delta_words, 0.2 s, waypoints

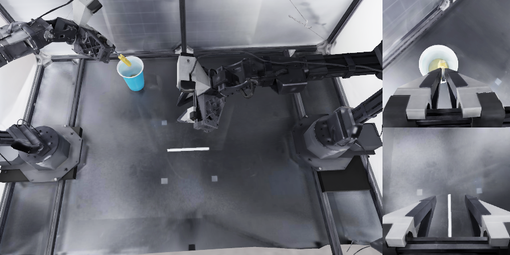R -29 563 298, -67 74 -2, -4 -1 100, 39. L -244 588 532, 43 78 46, 74 -2 -67, 3. Camera 847, 0 91 41, 100 0 0

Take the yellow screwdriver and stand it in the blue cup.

R right 3 down 8 tipright 1 open 1 L left 2 up 5 away 10 ccw 1 tipleft 1 close 3
